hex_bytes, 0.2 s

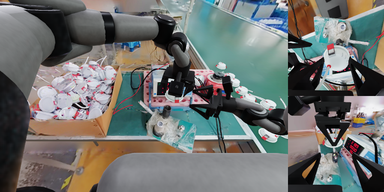R 202 348 324, -91 14 39, 39 1 92, 88. L 126 332 346, 0 100 -1, -95 0 32, 70. Base. Camera 556, 0 72 70, 100 0 0

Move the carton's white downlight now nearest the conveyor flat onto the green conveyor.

8037FA82181C7FB7F200E7F97D18017FA7FB81880E800800800
